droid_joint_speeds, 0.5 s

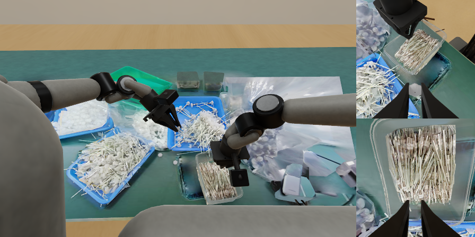R joints -62 48 -85 -111 -47 -30 -59, 356 -88 103, 0 0 -100, -7 100 0, 14. L joints -56 49 -68 -85 27 -30 -74, 427 67 209, -39 -68 -63, -80 59 -14, 13. Torso joints 640. Base. Camera 64 61 621, 70 0 -72, 0 -100 0

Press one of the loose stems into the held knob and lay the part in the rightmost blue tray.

[0.00, 0.00, 0.00, 0.00, 0.00, 0.00, 0.00, 0.83, 0.04, -0.03, 0.05, 0.04, 0.10, -0.02, -0.07, 0.91, 0.000, 0.000, 0.000, 0.000]
